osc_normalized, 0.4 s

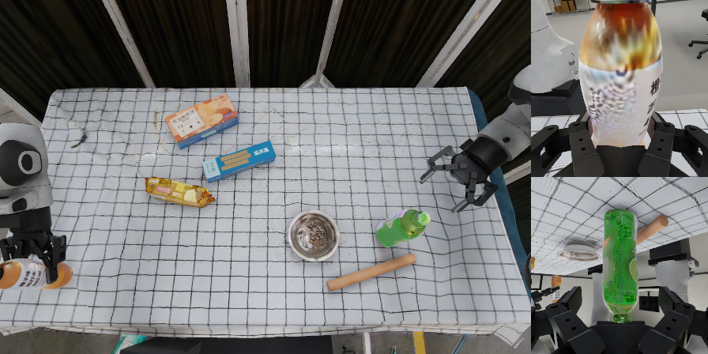R 495 -379 158, -66 61 -43, -68 -73 0, 85. L 209 499 116, -88 -16 -46, -13 99 -9, 54. Camera 223 2 852, 36 3 -93, 12 -99 1

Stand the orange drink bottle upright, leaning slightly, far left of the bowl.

[0.000, 0.000, 0.000, 0.000, 0.000, 0.000, -1.00, 0.003, 0.006, -0.151, -0.014, -0.007, -0.015, 0.66]
